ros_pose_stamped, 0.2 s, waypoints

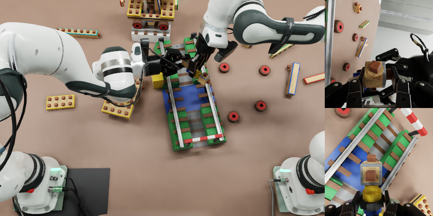R 376 -101 195, -35 22 -91, -69 60 41, 45. L 411 -67 223, 24 -96 -15, 21 -10 97, 43. Camera -93 19 1035, 35 1 -94, 0 -100 -1
right_pose: {position: {x: 0.3763, y: -0.1011, z: 0.1948}, orientation: {x: 0.410, y: -0.887, z: -0.177, w: 0.114}}
right_gripper: {position: 0.0446}
left_pose: {position: {x: 0.4111, y: -0.0673, z: 0.2231}, orientation: {x: 0.742, y: 0.162, z: 0.021, w: 0.650}}
left_gripper: {position: 0.0430}

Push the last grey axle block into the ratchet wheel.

right_pose: {position: {x: 0.3414, y: -0.1054, z: 0.2391}, orientation: {x: 0.326, y: -0.921, z: -0.174, w: 0.122}}
right_gripper: {position: 0.0048}
left_pose: {position: {x: 0.4351, y: -0.0469, z: 0.2245}, orientation: {x: 0.742, y: 0.163, z: 0.021, w: 0.650}}
left_gripper: {position: 0.0033}
